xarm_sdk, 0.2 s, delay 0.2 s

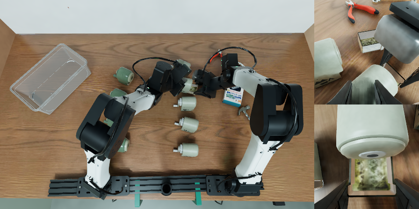R 420 -149 28, 16 61 -77, 96 -27 -1, 47. L 439 -78 90, 49 -70 -52, -81 -59 2, 25. Camera 57 31 795, 35 1 -94, 0 -100 -1
right.set_servo_cartesian([420.2, -149.2, 28.3, -178.9, -39.3, 73.7])
right.set_gripper_position(428)
left.set_servo_cartesian([438.9, -77.6, 90.1, 178.1, -58.7, -52.6])
left.set_gripper_position(226)

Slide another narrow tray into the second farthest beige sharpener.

right.set_servo_cartesian([422.2, -140.1, 29.0, -177.7, -40.8, 76.1])
right.set_gripper_position(345)
left.set_servo_cartesian([428.7, -70.1, 63.0, 176.3, -54.6, -50.8])
